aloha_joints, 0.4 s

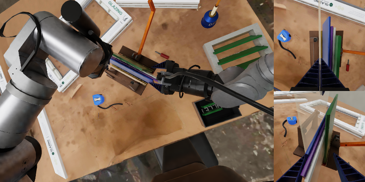R joints 81 -155 -44 -126 55 43 42, 387 -67 115, 57 71 -42, 81 -56 16, 66. L joints -107 40 -82 -73 92 85 -6, 482 70 208, 23 11 -97, 59 -81 5, 4. Camera 258 -78 692, 16 17 -97, -39 -89 -22
[-1.871, 0.702, -1.426, -1.275, 1.612, 1.478, -0.108, 0.03, 1.412, -2.707, -0.763, -2.201, 0.968, 0.747, 0.736, 0.64]

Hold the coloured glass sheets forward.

[-1.873, 0.696, -1.427, -1.268, 1.604, 1.475, -0.108, 0.00, 1.412, -2.707, -0.763, -2.201, 0.968, 0.747, 0.736, 0.62]
